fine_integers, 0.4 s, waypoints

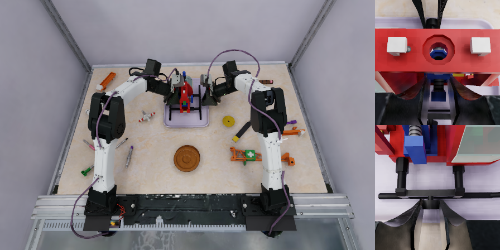R 477 -75 39, 0 86 -51, 100 0 -1, 24. L 464 32 73, 1 -87 -49, -100 -1 0, 25. Camera -114 -18 855, 49 2 -87, 0 -100 -2
47680,-7481,3862,-15971,-15889,-8975,2381,46411,3165,7273,15871,-15609,9278,2497

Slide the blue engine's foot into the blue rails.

47598,-7475,3878,-15940,-15867,-8958,0,46376,3231,7304,15785,-15546,9330,1631
